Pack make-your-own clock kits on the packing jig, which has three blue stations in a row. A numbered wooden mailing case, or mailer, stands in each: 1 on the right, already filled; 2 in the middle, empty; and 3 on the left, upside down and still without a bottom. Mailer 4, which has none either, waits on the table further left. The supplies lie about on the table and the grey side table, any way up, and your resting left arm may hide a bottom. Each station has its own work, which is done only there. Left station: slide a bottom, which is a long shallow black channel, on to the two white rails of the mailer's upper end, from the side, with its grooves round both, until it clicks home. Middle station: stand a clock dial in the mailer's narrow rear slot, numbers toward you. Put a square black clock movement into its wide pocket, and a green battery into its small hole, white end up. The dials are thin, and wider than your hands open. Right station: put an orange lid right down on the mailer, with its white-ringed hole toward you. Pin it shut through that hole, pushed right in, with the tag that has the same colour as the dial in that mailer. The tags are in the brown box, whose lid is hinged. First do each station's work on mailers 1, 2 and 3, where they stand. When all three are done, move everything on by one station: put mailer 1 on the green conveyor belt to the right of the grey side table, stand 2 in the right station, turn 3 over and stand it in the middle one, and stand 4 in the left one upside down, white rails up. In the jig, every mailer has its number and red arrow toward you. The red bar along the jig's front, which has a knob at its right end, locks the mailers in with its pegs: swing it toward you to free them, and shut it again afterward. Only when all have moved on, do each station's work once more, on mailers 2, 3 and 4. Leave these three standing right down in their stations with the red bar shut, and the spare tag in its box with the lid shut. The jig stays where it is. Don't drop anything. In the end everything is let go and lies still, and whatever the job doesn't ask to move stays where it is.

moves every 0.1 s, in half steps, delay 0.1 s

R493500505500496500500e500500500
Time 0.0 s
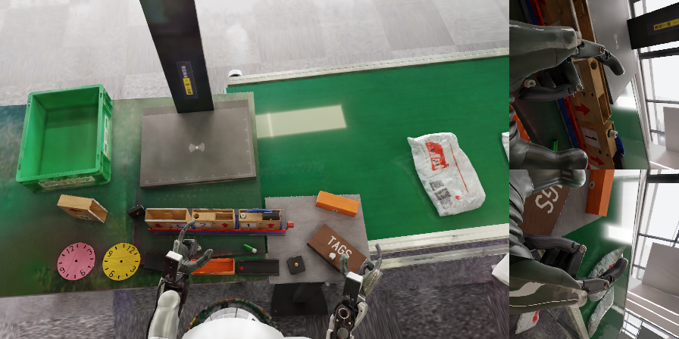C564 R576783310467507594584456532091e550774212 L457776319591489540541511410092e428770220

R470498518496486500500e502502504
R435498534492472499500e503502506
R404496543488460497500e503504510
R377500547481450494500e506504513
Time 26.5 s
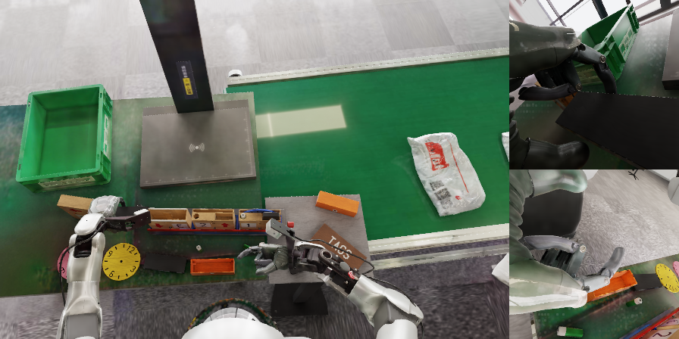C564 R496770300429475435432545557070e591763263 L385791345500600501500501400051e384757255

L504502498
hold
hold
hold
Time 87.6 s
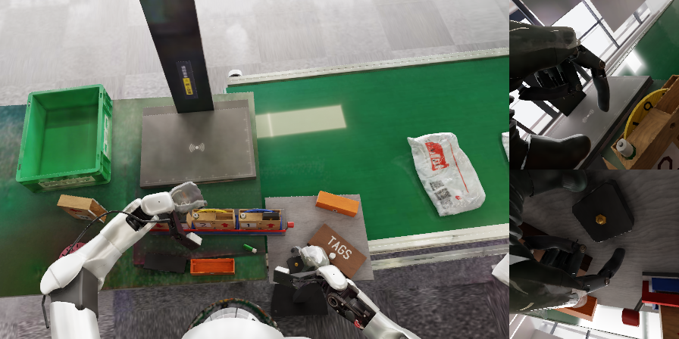C564 R534816307475597493472500596071e599768238 L448776345493597522408502462024e385731282

R500502498500500500493
hold
hold
hold
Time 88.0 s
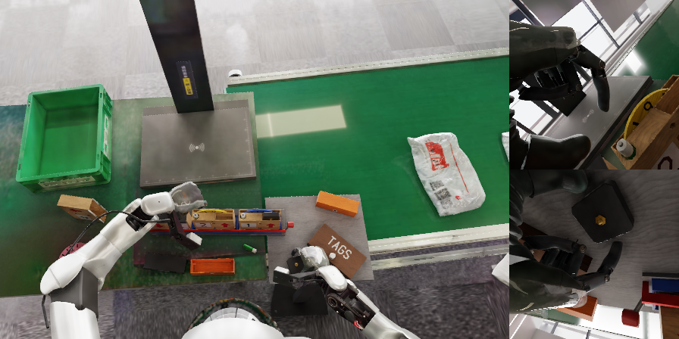C564 R534817307475597493473500596060e599768238 L448776345493597522408502462024e385731282

R500506500
R500510500
R500506500
R498502500500500500460
R498500500500500500460e493504493
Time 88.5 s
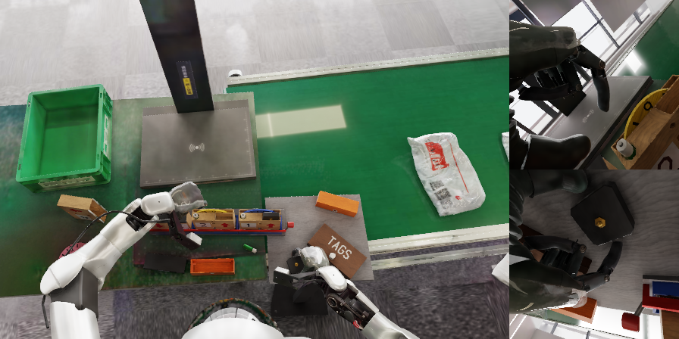C564 R534818307476597493472500596056e598768238 L448776345493597522408502462024e385731282

R500500500500500500460
R500500498498500500460
R500500500500500500460
hold
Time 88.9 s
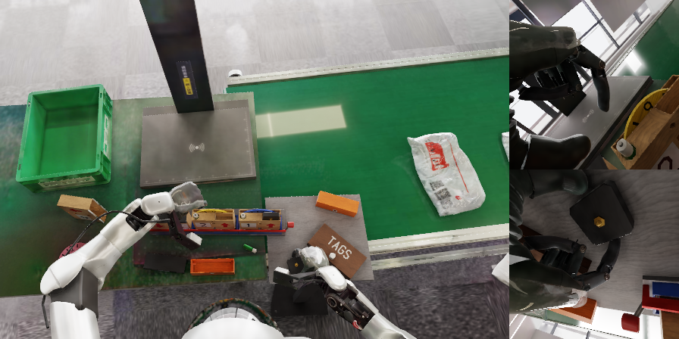C564 R534818307476597493472500596052e598769237 L448776345493597522408502462025e385731282

hold
hold
hold
R500494502498500502490e500500502
R499480508493500505490e503496512
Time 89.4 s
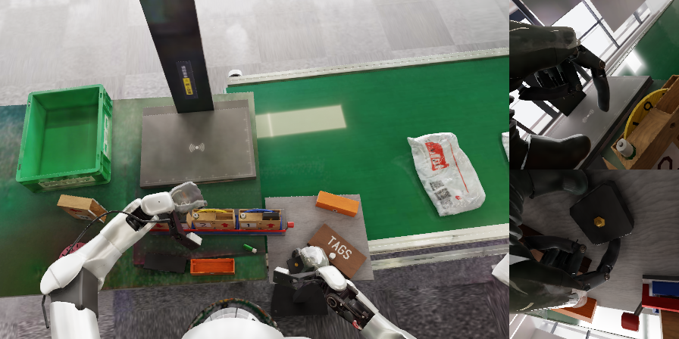C564 R534818307476597493472500596052e598769238 L448776345493597522408502462025e385731282

R496458517485502510490e509492523
R495436527483500514490e512488535
R491420525484496516490e515484539
R490410517484492516490e517482540
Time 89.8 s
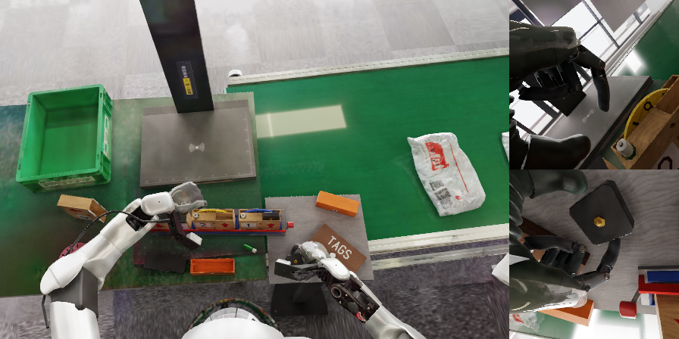C564 R532809309468593481472510595052e599767242 L448776345493597522408502462025e385731282

R487408510486486516490e515480539
R490414503489484513490e514480535
R492430499493486509490e511484527
R498454498496490504490e508490517
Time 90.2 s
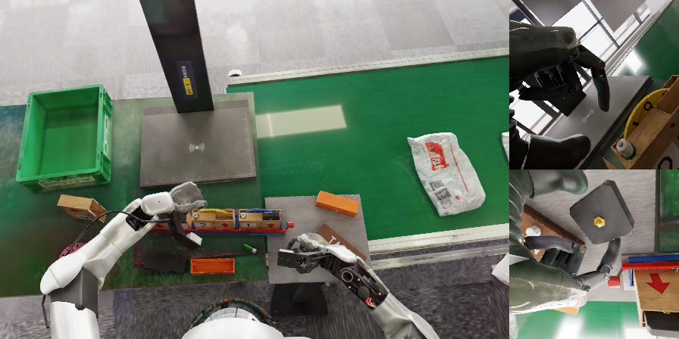C564 R529793309460586467461517591052e602764248 L448776345493597522408502462025e385731282

R500478502e503494508
R500494504
hold
hold
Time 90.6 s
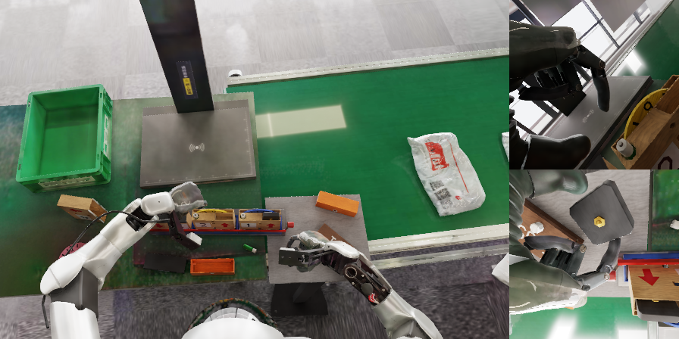C564 R529789309460585465458517589052e602763250 L448776345493597522408502462025e385731282

hold
R498500502498500500490e496500504
R489502507491498505490e488500518
R474500515479494510490e476500537
R458494523472490515490e464496556
R447480530466488522490e456492570
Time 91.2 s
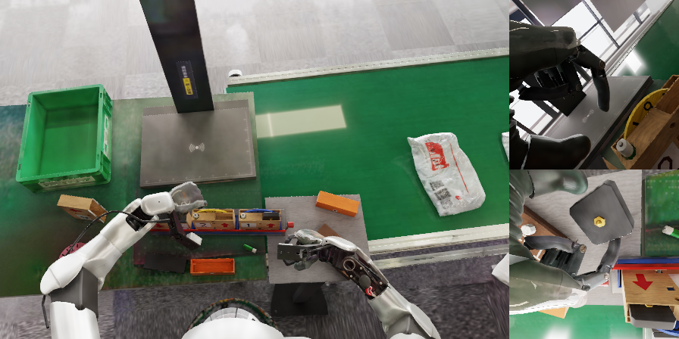C564 R526789311457578454454525585052e599762255 L448776345493597522408502462025e385731282

R439464533465484526490e448484576
R436448538465482528490e443474583
R436430540467482530490e441466583
R440418539471484530490e444460577
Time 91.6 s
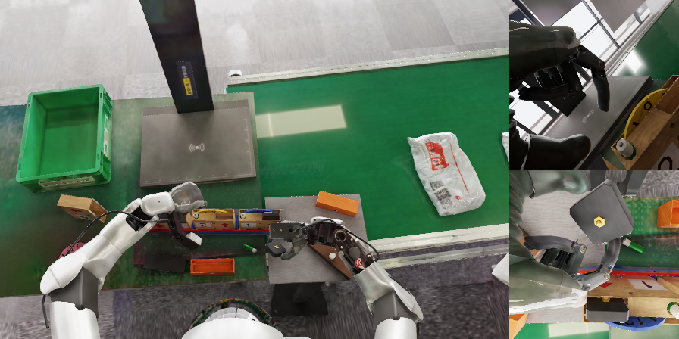C564 R513781317451550428437537569052e588758271 L448776345493597522408502462025e385731282

R448416534477486527490e448456568
R457422529482486522490e456458555
R469436524488490518490e465464542
R480458516493494511490e477476525
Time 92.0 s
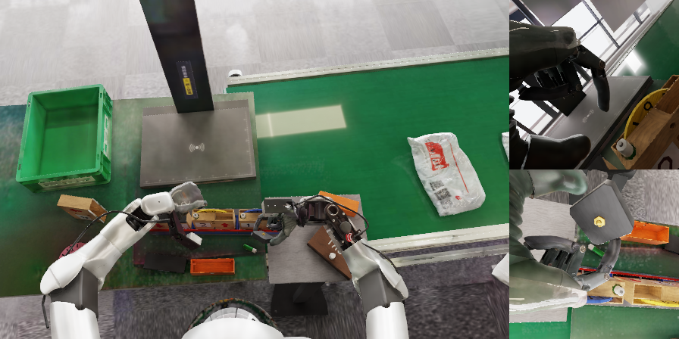C564 R504766323452531418426535557052e580751282 L448776345493597522408502462025e385731282

R493482505e491490511
R498496500
hold
hold
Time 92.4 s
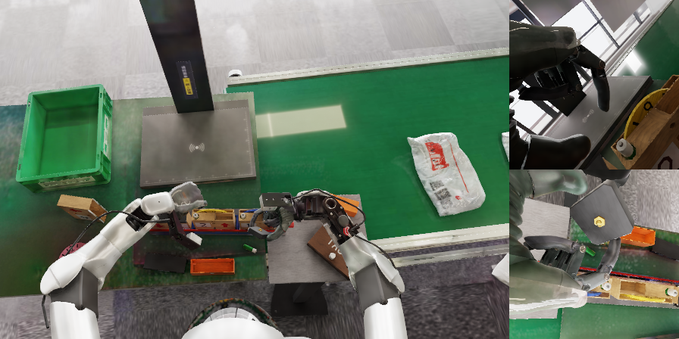C564 R504764324452529417424534556052e578749284 L448776345493597522408502462025e385731282

hold
L506498499e502500500
L526494497505500493500e504504500
L557488489510500483500e508510499
L584484478513500474500e512514499
L599476470512498468500e516518498
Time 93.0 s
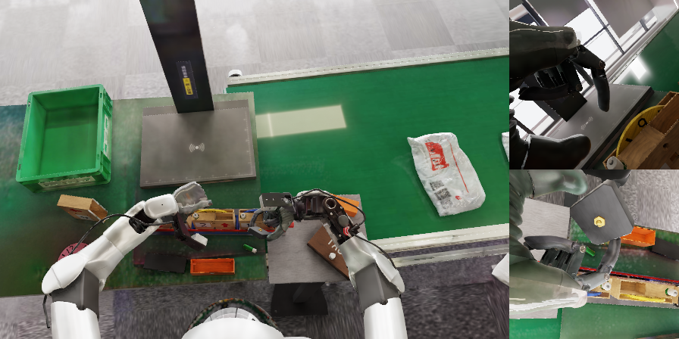C564 R504764324452529417424534556052e578749284 L455774345500596527409511461025e386733281

L606468460510496463500e520522498
L609462451507494457500e520524496
L602458444501490454500e522524495
L592456439495486454500e521524493
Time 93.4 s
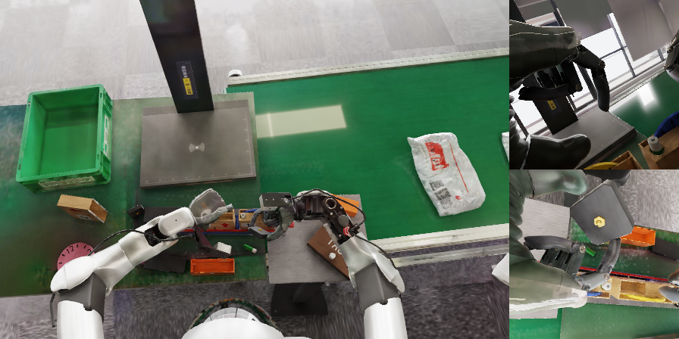C564 R504764324452529417424534556052e578749284 L475767337525591534418539457025e389737281

L577460437489484455500e521524493
L565464438483484460500e519522494
L550472444480486466500e517520494
L537476453481488472500e515516494
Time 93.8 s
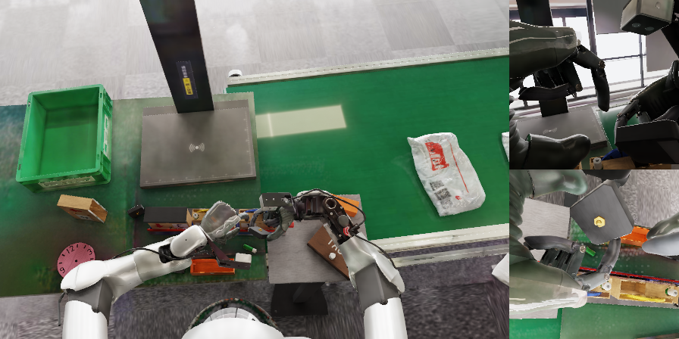C564 R504764324452529417424534556052e578749284 L489758326547582531440556443025e393741279

L526486463484490480500e511512495
L517492476489494489500e508508497
L509496487495500494500e504504500
L504498496
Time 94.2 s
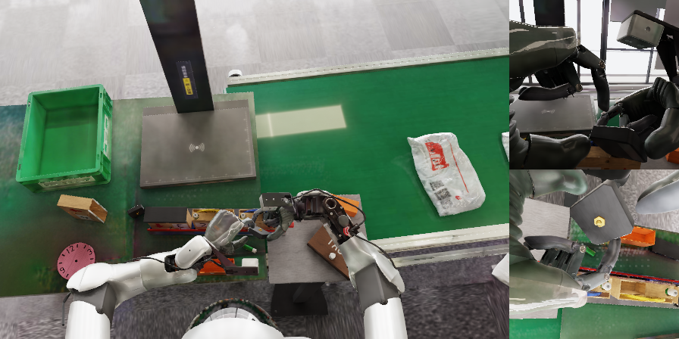C564 R504764324452529417424534556052e578749284 L493756321555579527451557434025e395743279

L504498498
hold
hold
L502500498500500500515
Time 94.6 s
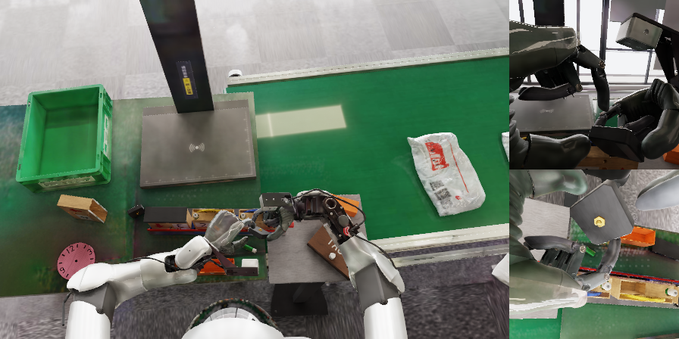C564 R504764324452529417424534556052e578749284 L493756320556579527451557434025e395743278

L502500498500500500515
L502500498500500500509
hold
hold
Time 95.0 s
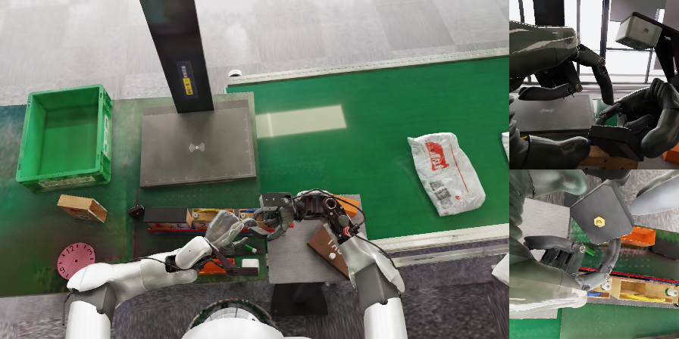C564 R504764324452529417424534556052e578749284 L493756320556579527451557434037e395743279

hold
L504504502
L508510503
L509512505498500502500
L506512503e516532478
L506510503e517538472
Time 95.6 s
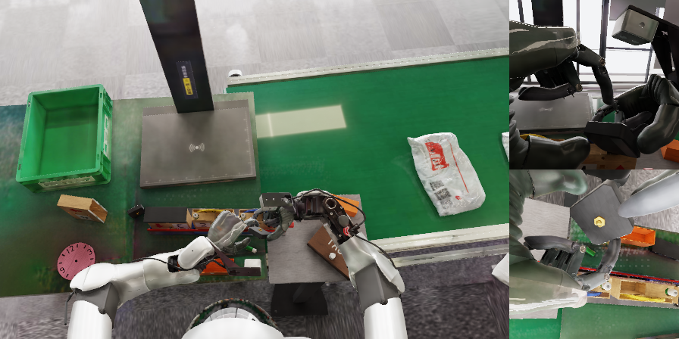C564 R504764324452529417424534556052e578749284 L495757321555579526450556434037e397744278

L506512503
L504510504
L504508504e514522482
L504506504e516526478
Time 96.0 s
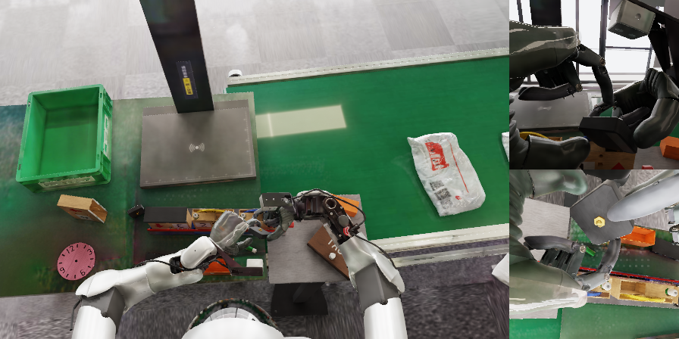C564 R504764324452529417424534556052e578749284 L496759321555580526450556434037e399749275

L504508504
L505508506
L505508506
L504508504
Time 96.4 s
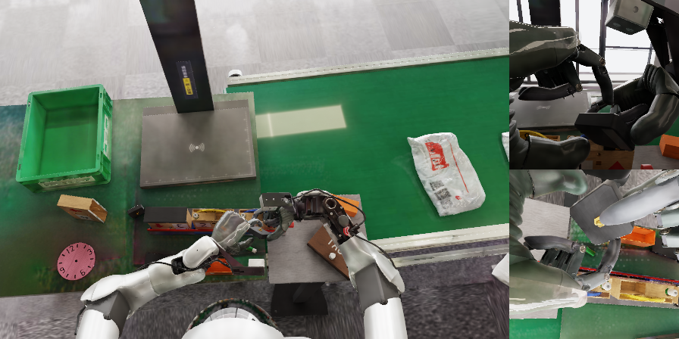C564 R504764324452529417424534556053e578749284 L497761321555579526450556434037e402752272

L504508504e513516486
L504508504e515516486
L504508504
L502506504498500502461
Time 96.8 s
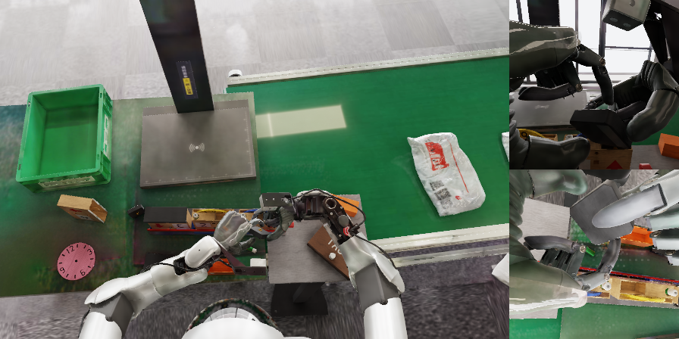C564 R504764324452529417424534556053e578749284 L498762322555579526450556434037e403754271

L500502502500500500461
L498500502500500500487
L498500502500500500490
L498500502500500500490
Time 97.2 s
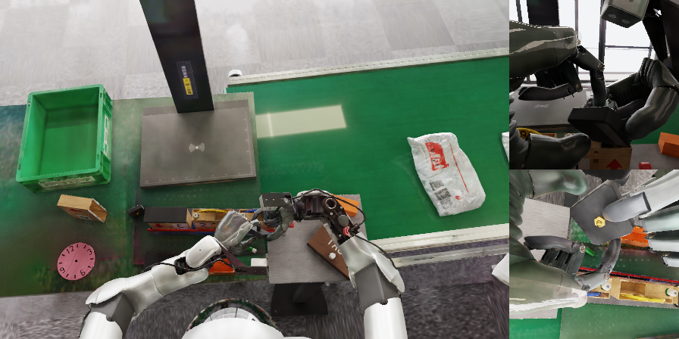C564 R504764324452529417424534556053e578749284 L499762322555580526450556434014e404754271

L498500502500500500490
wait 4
R500500500500500500527
R500500500500500500527
R500500500500500500521
R500500500500500500506
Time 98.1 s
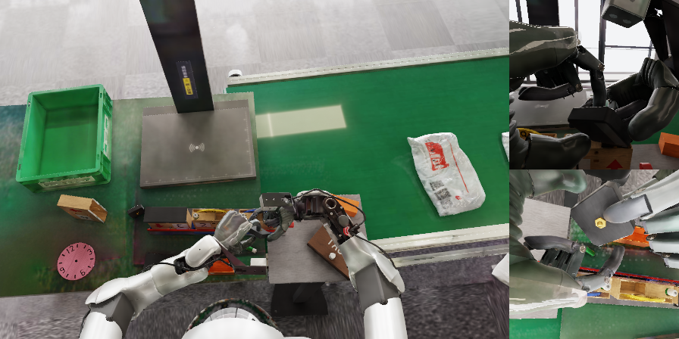C564 R504764324452529417424534556069e578749284 L498762322555580526450556434014e404754271

hold
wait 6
R506490515e497484512
R520470548e494450535
R523458558e493438543
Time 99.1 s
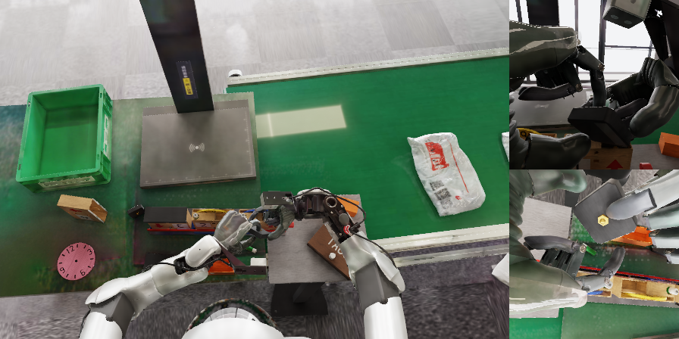C564 R505762327452528417424535555071e578746286 L498762322555580526450556434014e404754271

R512468535e495462525
R501486508
hold
hold
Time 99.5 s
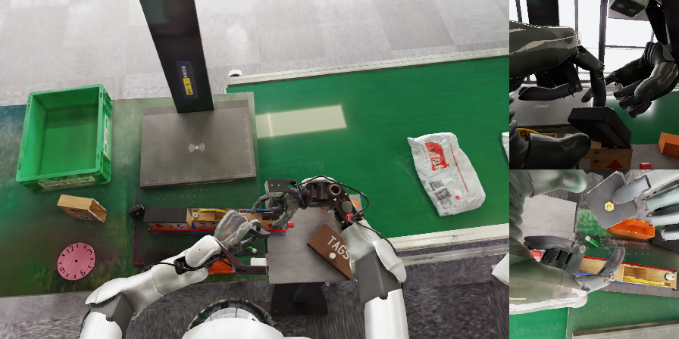C564 R507759332452529417425535556071e577740290 L498762322555580526450556434014e404754271

hold
R509488505504502500500e512496501
R534460516510508499500e540484499
R564430527518514496500e572470496
R581416525521518492500e587460490
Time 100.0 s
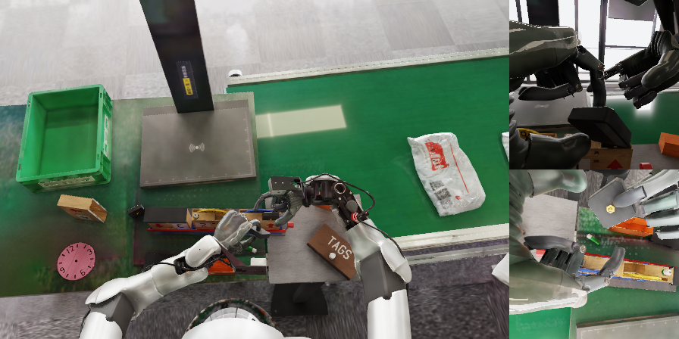C564 R511753333449533420427532560071e582739290 L498762322555580526450556434014e404754271

R576422513517516492500e583462484
R555448504511510495500e557472485
R526480501506506497500e527488493
R508498501
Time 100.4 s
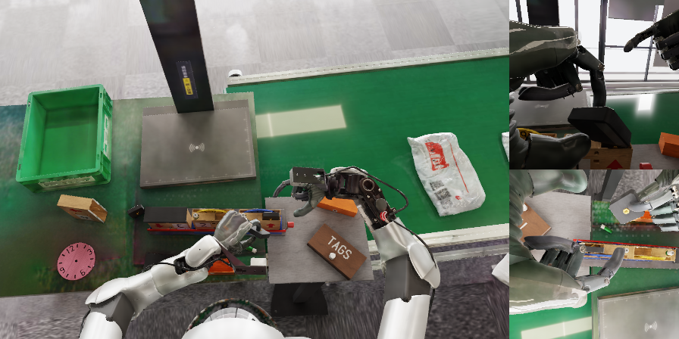C564 R523739336444543429434528569071e595733288 L498762322555580526450556434014e404754271

R500502500
hold
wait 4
L500500504500498502490e502500500
L498500514499494506490e508502501
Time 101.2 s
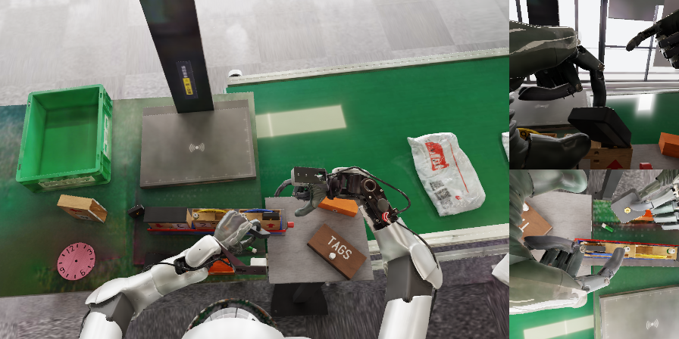C564 R523740336444543429434528570071e596732288 L498763322554580526450555433014e405754271

L492498531497488510490e518504500
L485498546494482515490e526506499
L478500553490478517490e532506500
L468500558488474519490e536506500
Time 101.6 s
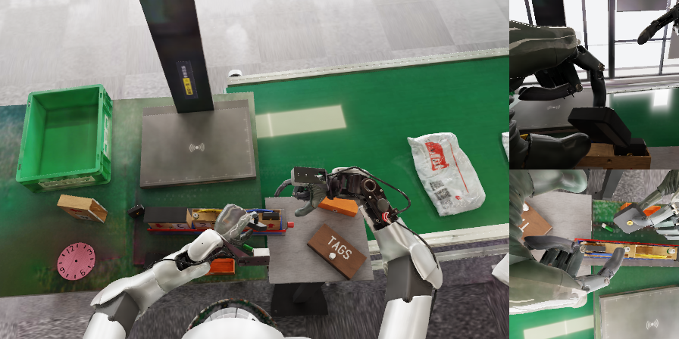C564 R523740336444543429434528570071e596732288 L495763331541587528452547425014e409755271

L458506557484472522490e540506499
L452512552480470522490e544504497
L445518543476470523490e544504497
L441522531472472523490e544502495
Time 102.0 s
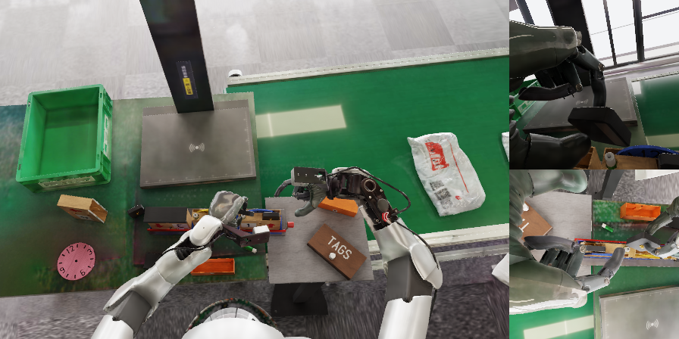C564 R523740336444543429434528570071e596732288 L486766340522595523461531413014e416756270

L442524519472474521490e540502495
L449526508474478517490e534502494
L458524499475484513490e528502495
L467520496481488510490e522500495
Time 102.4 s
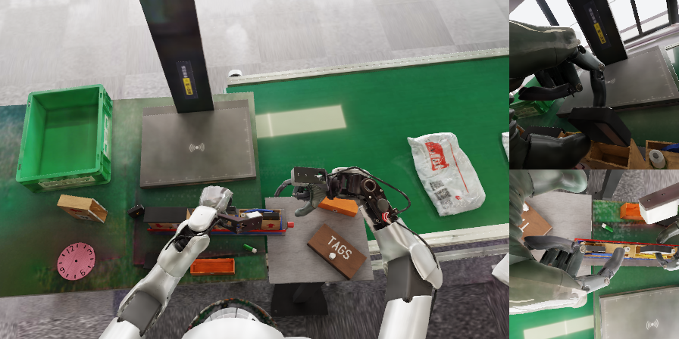C564 R523740336444543429434528570071e596732288 L475771344504600507474508404014e423756270

L481510496489492505490e514500496
L494504499e506500499
hold
hold
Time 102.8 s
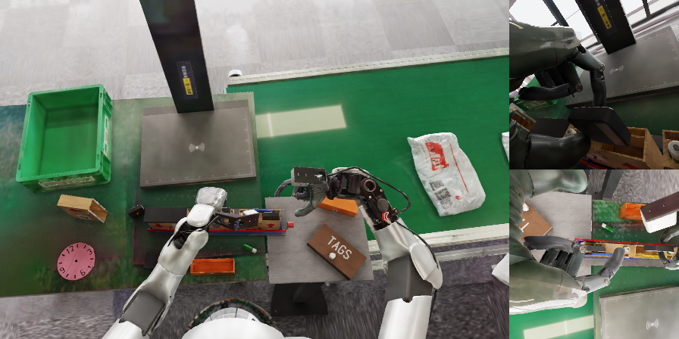C564 R523740336444543429434528570071e596732288 L471773343500600500479500402014e426756269

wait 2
L498510502e500502498
L497532506e503506492
L496540504e503508490
L500524500e503504494
